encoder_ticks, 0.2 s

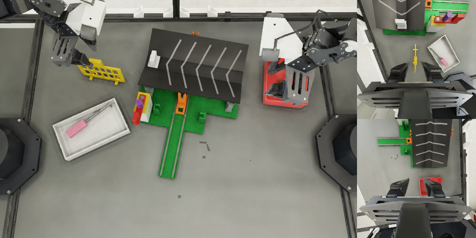R joints -28 -23 36 5 59 -19, 127 -207 184, 7 33 -94, 98 -21 0, 49. L joints 51 -6 27 -18 62 70, 227 215 135, -7 -30 -95, -98 19 2, 44. Camera -146 -1 780, 30 0 -95, -1 -100 0
1726,1788,2457,2107,2724,1835,49,2624,1983,2359,1842,2751,2841,44

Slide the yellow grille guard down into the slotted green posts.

1726,1788,2457,2107,2724,1835,50,2609,1989,2360,1831,2751,2837,46
